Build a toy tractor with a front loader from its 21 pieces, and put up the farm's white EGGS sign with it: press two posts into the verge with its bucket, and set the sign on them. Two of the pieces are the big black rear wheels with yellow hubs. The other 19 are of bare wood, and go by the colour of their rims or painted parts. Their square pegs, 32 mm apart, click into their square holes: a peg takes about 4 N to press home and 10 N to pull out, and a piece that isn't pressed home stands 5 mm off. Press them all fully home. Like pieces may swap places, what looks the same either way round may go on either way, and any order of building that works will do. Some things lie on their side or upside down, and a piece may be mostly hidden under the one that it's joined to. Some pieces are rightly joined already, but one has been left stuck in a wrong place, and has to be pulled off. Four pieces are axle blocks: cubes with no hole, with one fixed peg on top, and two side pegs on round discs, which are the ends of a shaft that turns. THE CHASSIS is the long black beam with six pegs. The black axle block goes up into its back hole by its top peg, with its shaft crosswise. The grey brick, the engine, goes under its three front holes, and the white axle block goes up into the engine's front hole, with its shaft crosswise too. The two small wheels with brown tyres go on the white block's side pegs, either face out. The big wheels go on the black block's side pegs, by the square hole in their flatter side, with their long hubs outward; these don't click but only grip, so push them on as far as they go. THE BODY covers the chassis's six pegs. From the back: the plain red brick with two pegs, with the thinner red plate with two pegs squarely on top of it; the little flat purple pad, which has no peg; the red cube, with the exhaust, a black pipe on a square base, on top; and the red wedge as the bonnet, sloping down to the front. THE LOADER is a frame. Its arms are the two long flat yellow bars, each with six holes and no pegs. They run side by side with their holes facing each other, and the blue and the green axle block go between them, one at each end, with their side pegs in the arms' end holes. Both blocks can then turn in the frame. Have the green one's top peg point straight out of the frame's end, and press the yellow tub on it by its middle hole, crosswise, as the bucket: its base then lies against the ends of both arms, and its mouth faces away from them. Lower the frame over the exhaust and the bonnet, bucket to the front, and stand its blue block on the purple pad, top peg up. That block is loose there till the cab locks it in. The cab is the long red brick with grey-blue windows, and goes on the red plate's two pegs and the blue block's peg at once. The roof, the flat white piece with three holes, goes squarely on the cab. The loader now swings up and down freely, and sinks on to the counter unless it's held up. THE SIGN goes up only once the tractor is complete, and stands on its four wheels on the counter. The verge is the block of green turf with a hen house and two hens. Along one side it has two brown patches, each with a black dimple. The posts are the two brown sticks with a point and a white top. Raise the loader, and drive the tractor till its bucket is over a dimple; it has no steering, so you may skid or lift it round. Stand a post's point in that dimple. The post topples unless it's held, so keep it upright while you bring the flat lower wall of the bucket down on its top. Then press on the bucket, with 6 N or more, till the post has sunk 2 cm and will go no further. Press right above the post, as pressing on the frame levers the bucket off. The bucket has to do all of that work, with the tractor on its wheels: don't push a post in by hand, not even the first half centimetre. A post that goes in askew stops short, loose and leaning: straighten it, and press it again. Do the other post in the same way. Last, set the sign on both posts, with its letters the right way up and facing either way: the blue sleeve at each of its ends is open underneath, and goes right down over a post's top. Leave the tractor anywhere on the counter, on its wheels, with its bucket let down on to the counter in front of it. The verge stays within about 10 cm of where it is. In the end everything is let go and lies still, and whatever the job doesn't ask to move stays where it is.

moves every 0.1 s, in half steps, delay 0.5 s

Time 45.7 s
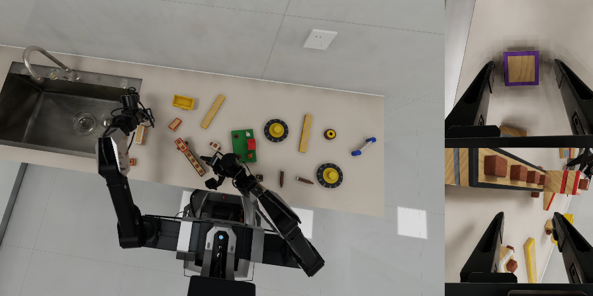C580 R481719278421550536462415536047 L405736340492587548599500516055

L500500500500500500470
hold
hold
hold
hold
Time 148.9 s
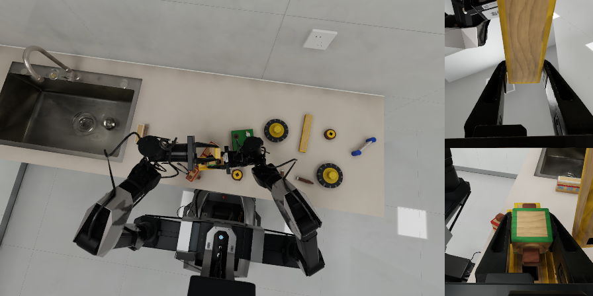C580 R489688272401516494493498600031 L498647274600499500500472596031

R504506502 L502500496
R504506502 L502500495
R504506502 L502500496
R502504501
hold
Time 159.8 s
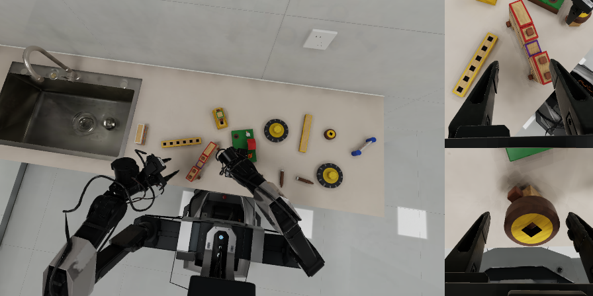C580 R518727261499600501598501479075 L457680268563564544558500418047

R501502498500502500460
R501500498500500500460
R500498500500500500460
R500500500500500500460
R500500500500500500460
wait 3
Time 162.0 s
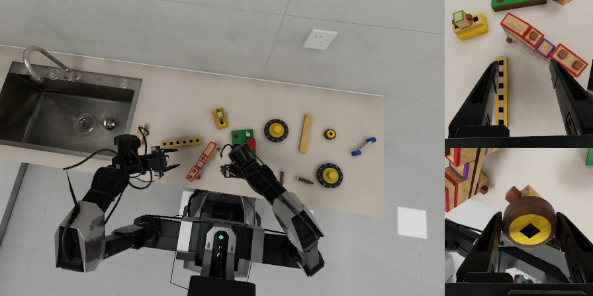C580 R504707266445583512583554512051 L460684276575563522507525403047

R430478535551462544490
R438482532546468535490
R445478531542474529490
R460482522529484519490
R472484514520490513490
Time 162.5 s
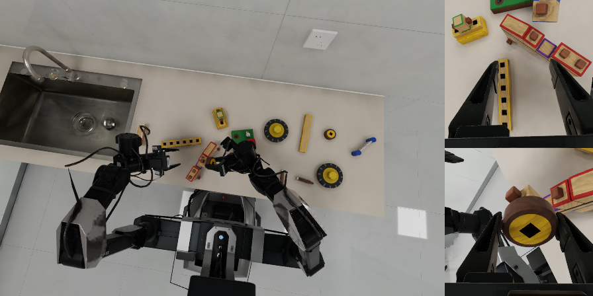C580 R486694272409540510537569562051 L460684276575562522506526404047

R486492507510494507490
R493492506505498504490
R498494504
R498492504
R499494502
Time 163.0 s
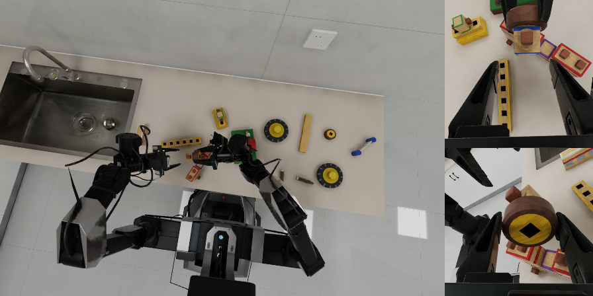C580 R475691278402518499508553584051 L461684276575562521506526404047

R499494502
R499494502
R499496502
hold
hold
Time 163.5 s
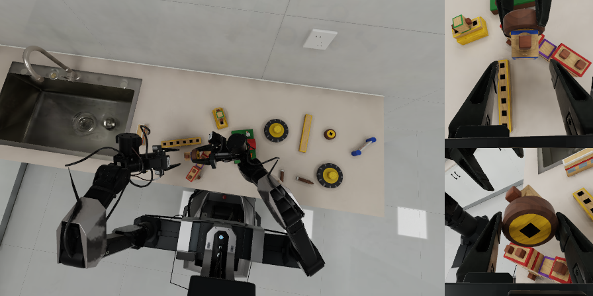C580 R475690278401516498507551586051 L461684276575562521506526404047

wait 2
L514512502499500497500
L526526505
L541540507
L547546507496502500500
L540538504
L528528501
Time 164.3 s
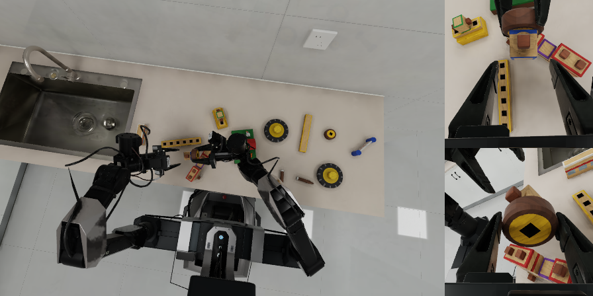C580 R475689279401516498507551586051 L461683277576561523507527404047

L513514499
L505506498
hold
hold
hold
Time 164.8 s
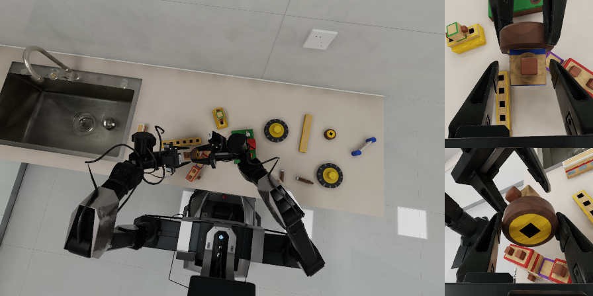C580 R475689279401516498507551586051 L470691279577561521506525403047

L500502500500500500460
L500502500500500500460
L500502500500500500467
L500500500500500500470
L500500500500500500470
L500500500500500500470
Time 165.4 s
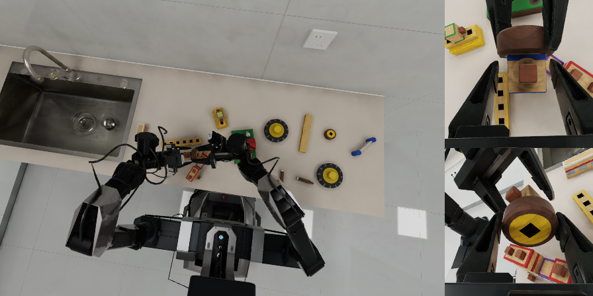C580 R475689279401516498507551586051 L470692279577561520506525403033

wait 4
R507498505 L494504504499498502490
R512496512500502500490 L486510507499494506490
R513494515502504501490 L483512508499494506490
R515492515 L480512511499492506490
R519492517502506501490 L477514512499490508490
R520490520502506501490 L473516512499490508490
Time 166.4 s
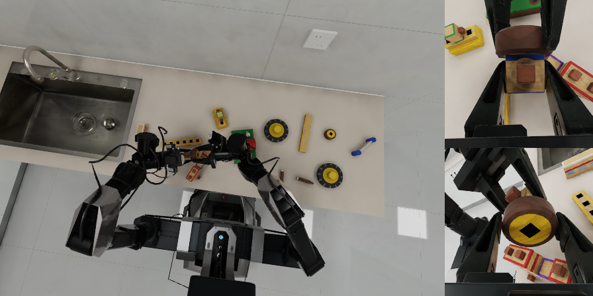C580 R475689279401516498506551586051 L470692279577561520506525403031

R522490520502506501490 L473516512499490508490
R523490521502506501490 L471518511498488510490
R523490521502506501490 L471516511498490510490
R522490520502506501490 L471516511498490510490
R522490520502506501490 L471516511497490507490
R522490520500506500490 L471516511497488507490
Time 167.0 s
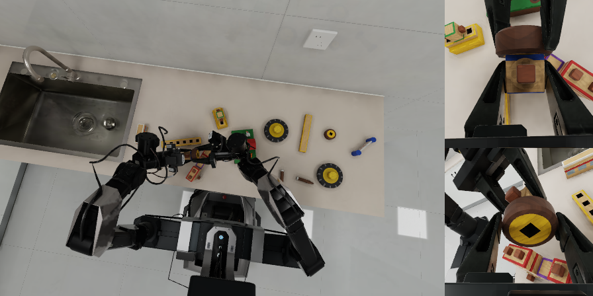C580 R475690279401516498507551586051 L470692279576561521506525403031

R522490520500506500490 L473516512497490507490
R522488520502506501490 L474516510499490508490
R522488520501506503490 L474516510497490507490
R522488519501506503490 L474516510497490507490
R522490519502506501490 L472516510497490507490
R522486520502506501490 L472516510497490507490
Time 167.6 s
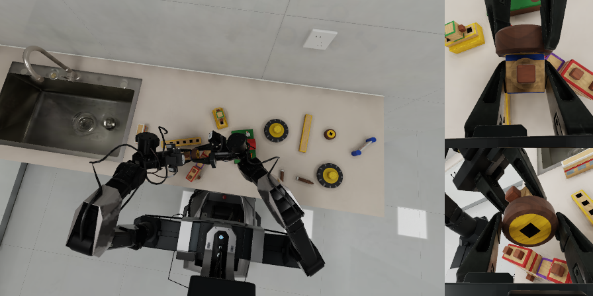C580 R475690279401516498507551586051 L470693279576562521506525403031

R522486520502506501490 L474516510497490507490
R522488519502506501490 L474516510497490507490
R522488519502506501490 L474516510497490507490
R522488519502506501490 L474516510497490507490
R522486520502506501490 L474516510497490507490
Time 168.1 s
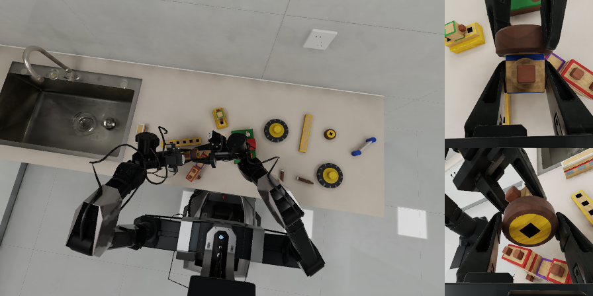C580 R475690279401516498507551586051 L470693279576562521506525403031

R523484521502506501490 L471516511496488509490
R525486522502506501490 L469518511496488509490
R527486523501508503490 L468518512498488510490
R515484515503506503490 L483510504
R503494503 L493504501500500496490
R504504502 L497504501500500491490
R504504502 L496502500499494497490
R504504502 L495500496498490505490
R502504501 L496496498500498511490
R502504501 L501488498503508512490
L502490505505512504490
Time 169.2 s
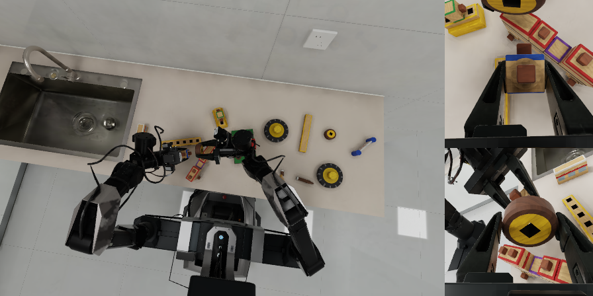C580 R479687283401514502509550586051 L465696281573564525512524404031

L506494507505514493490
L502502501501504492490
L498504499497492497490
L497500497498492499490
L498496499
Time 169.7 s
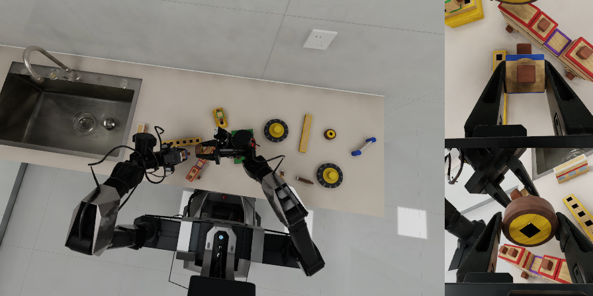C580 R479687283401514502509550586051 L464696281568569525510525404031

L497494501
L498496499
L498496499
L500496500
L500494500
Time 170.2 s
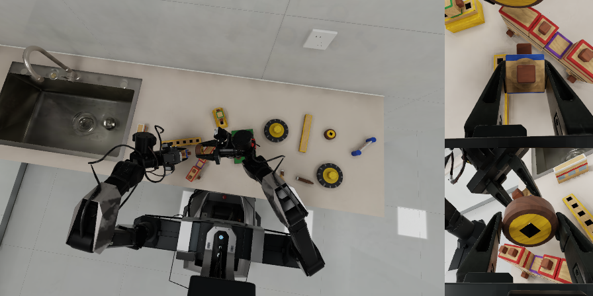C580 R479687283401514502509550586051 L465697281570567525511524403031

L500496500
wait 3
L487502499
L476504500
L454512506490480502490
L439518510482462507490
L429528522478442510490
L427532532476428511490
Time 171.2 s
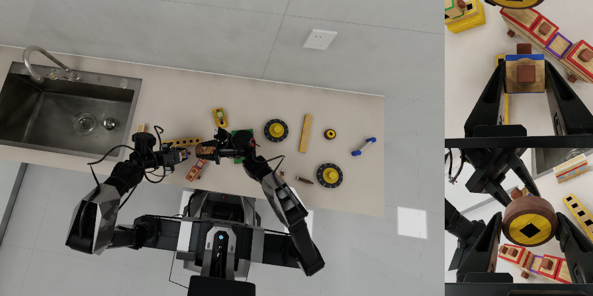C580 R479687283401515502509550586051 L464696281570567525511524404031

L434540537479424508490
L441542540483422504490
L447548540487420499490
L450556539490420498490
L459562534495422496490
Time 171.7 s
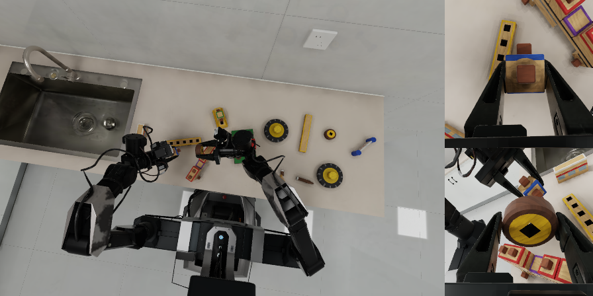C580 R479687283401515502509550586051 L450702285554575538547511412031

L467566531501424494490
L478566521503438493490
L485564513503452493490
L494550504502470496490
L500538500501482498490
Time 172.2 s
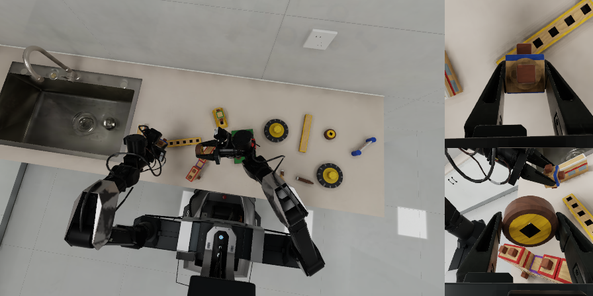C580 R479687283401515502509550586051 L435711296518579559595503467031

L503522499500492500490
L503510499
L501504498
hold
L501504498
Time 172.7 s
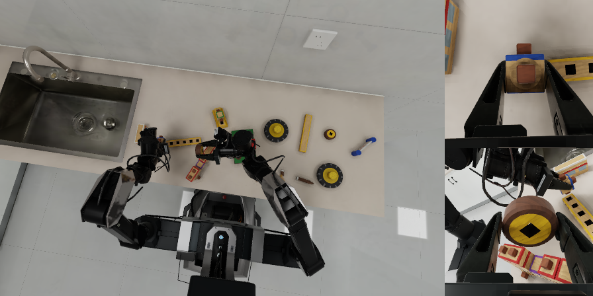C580 R479687283401515502509550586051 L431723300498576565600497507031

L501504498
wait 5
L500504500500496500490
L499508497499490502490
L501512498499494502490
L503514499
L500510500
L500504500
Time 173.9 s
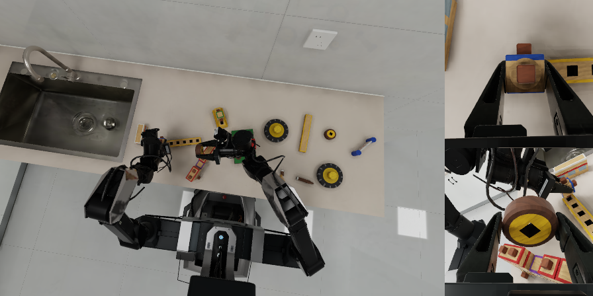C580 R479687283401515502509550586051 L432724300496576565600498509031

hold
hold
hold
L500502500
L500506500
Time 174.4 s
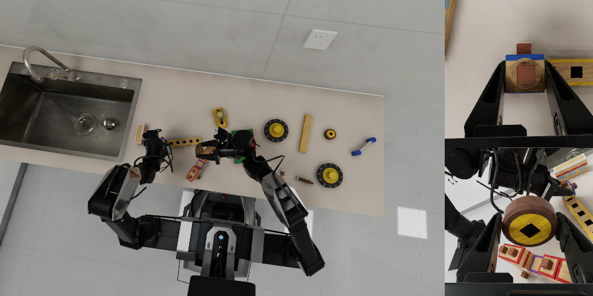C580 R479687283401515502509550586051 L432727300494576564599499512031

L500508500
L501508498
L501508498
L500508500
L500506500
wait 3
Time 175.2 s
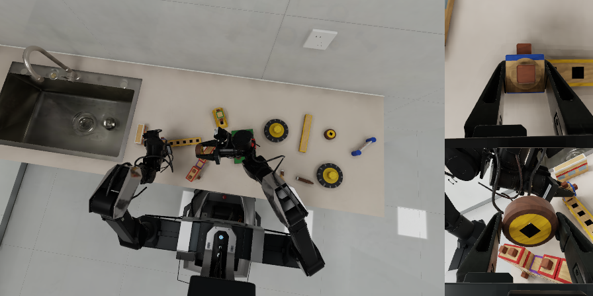C580 R479687283401515502509550586051 L432728300494576565599498512031

L500510496497500501490
L501522494497502503490
L501522492495502502490
L501524487491502500490
L497522486491502500490
L498524484490502502490
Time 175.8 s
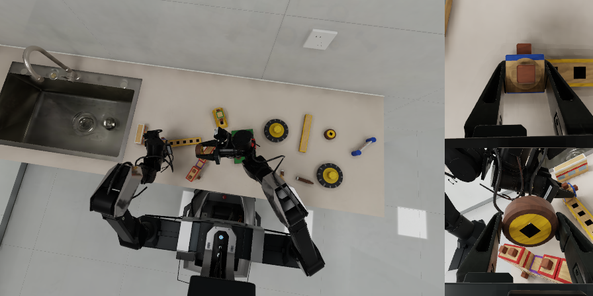C580 R479687283401515502509550586051 L432729300494576564599499512031

L499524482488502502490
L497524481488502502490
L497522481490502502490
L499522482491500500490
L498514488493500501490
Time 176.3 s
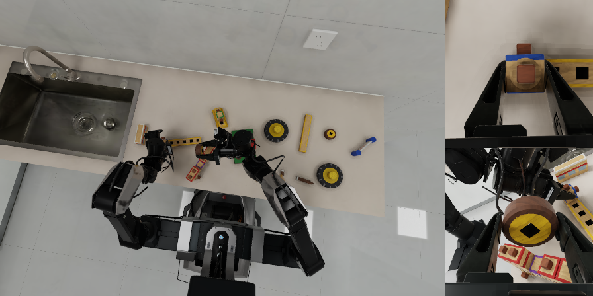C580 R479687283401515502509550586051 L432730300494576565599499511031

L498506495497500501490
L499502497
L498498499500500500490
L498498499
hold
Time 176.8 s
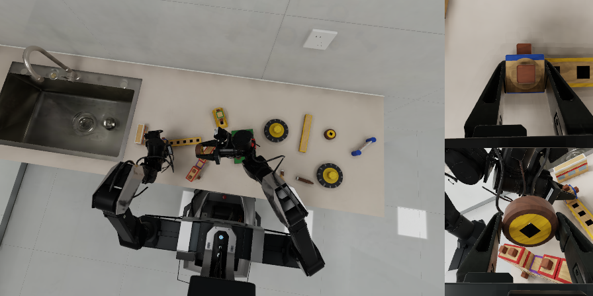C580 R479687283401515502509550586051 L432730300494576565599499511031

hold
hold
L500500500500500500517
L500500500500500500517
L500500500500500500515
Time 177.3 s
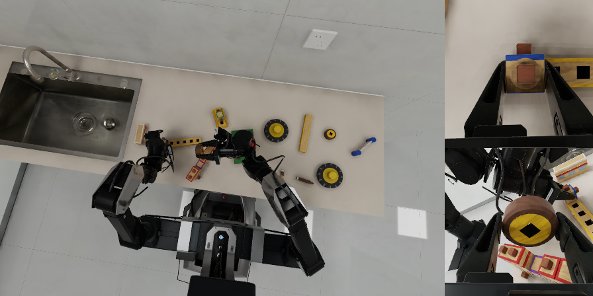C580 R479687283401515502509550586051 L432730300494576565599499511031

hold
hold
hold
hold
hold
hold
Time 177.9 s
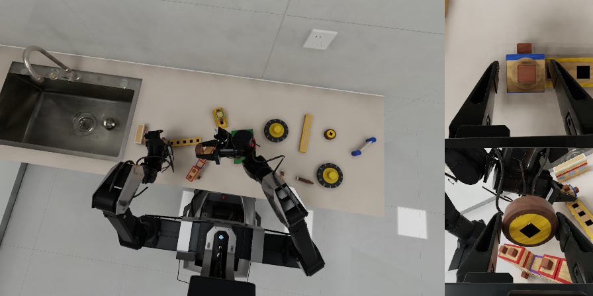C580 R479687283401515502509550586051 L432730300494576565599499511047

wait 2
R513498501499502497490 L500488496
R524496500500506496490 L500476489
R551498494494518489490 L504446480
R574500486489530480490 L508424473500502500500
R590506469485540469490 L532414466496516500500
R596508455484546462490 L554414460491528500500
R594514440486546457490 L585426456487538501500
R589516436490544454490 L601436454486542503500
R582520431492540453490 L614452454485544504500
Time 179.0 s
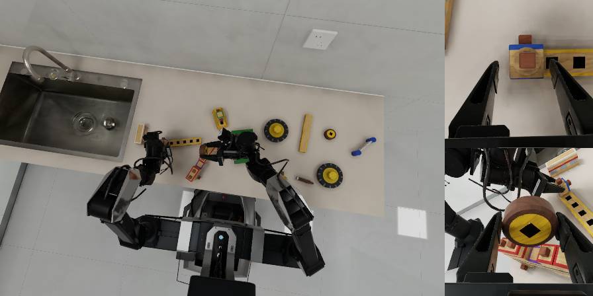C580 R487689282404523513523552582051 L432724295494578562600500510047

R579524430493536451490 L618462453483544504500
R568522438494528458490 L620478456483544504500
R557516449495522465490 L619490462483544504500
R540510467499514478490 L598518471482540505500
R526506476499506487490 L579530480485534504500
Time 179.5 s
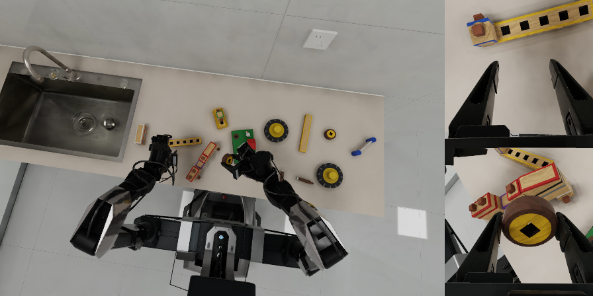C580 R510695272433559544573540556051 L450709283507586550598502481047

R512504488499502493490 L545534491489522504500
R503502493 L522532499494512504500
L508516501
L504506500
L504500500
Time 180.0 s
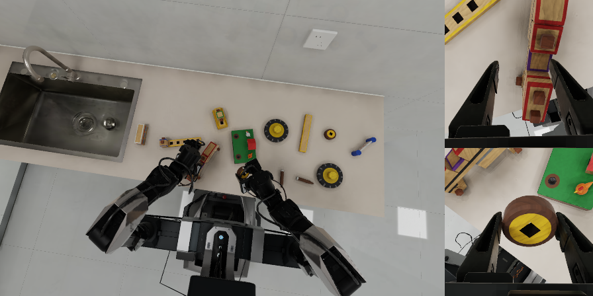C580 R524699262460575553590519540051 L475708275520592533586500449047

L504500500
hold
hold
hold
hold
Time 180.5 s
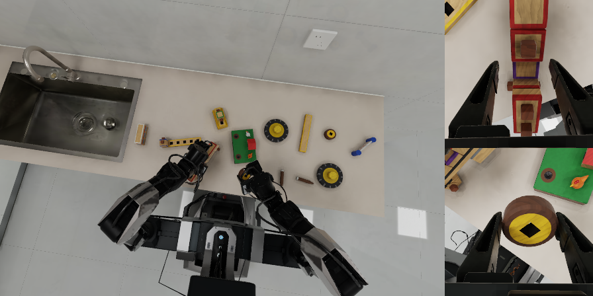C580 R524700261461576552590519540051 L478712275519594529583500445047

hold
L505516504501502498509
L509534508501502498509
L508554508500502500505
L503564508
L500550504
L499536502
L499518502
L497506501
hold
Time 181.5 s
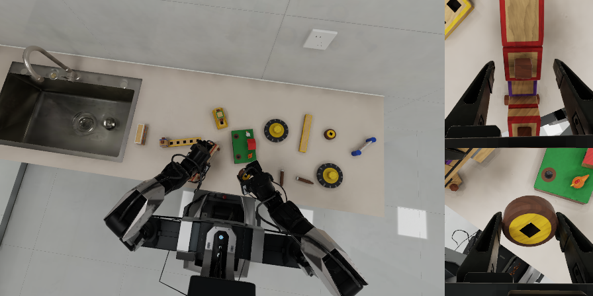C580 R524700261461576552590519540051 L481719277522593531582500443055

hold
hold
L498500499500500500460
L498500499500500500460
L499500502500498500460
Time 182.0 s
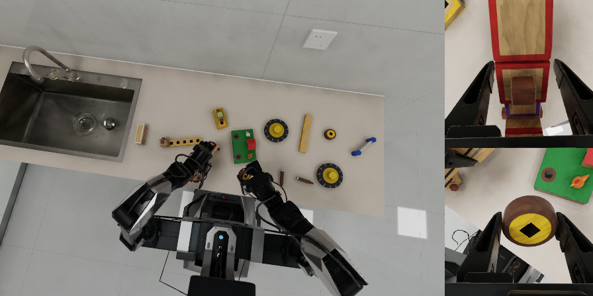C580 R524700261461576552590519540051 L481724277521593530582500443055

L500500500500500500470
L500500500500500500470
L500500500500500500470
hold
hold
hold
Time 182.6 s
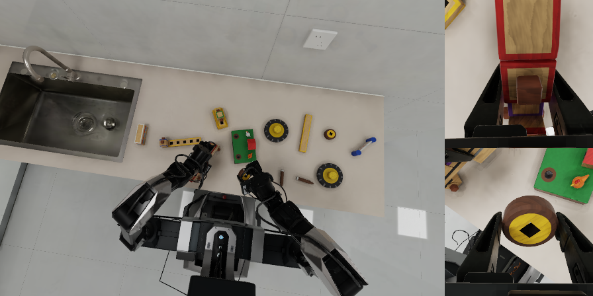C580 R524700261461576552590519540051 L481724277521593530582500443031

hold
R490502502505500502490 L500488500
R481506505510500502490 L502476501
R457512503521496507490 L500460500495506496490
R439516500528494510490 L503440503491514490490
R427526497534492513490 L502440512487530475490
R421530501537492514490 L498452514479542463490
R437534505531494514490 L488468517482540455490
R452538510524496510490 L485474520487538449490
R474532515515498506490 L485478515496534444490
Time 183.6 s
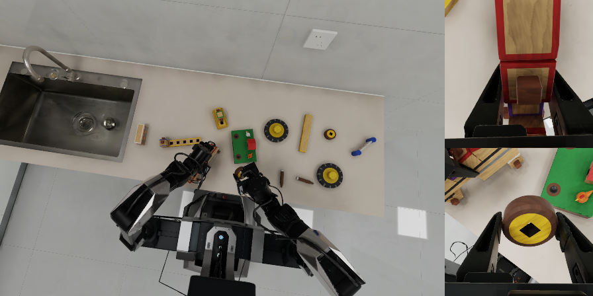C580 R517699262457565563589517543051 L480720275523595522578495438031

R487528516507498503490 L485478515500528441490
R498518510 L485482513505520448490
R500510504 L486488511507514455490
R502506501 L491490507507508468490
R502504501 L495492507504504480490
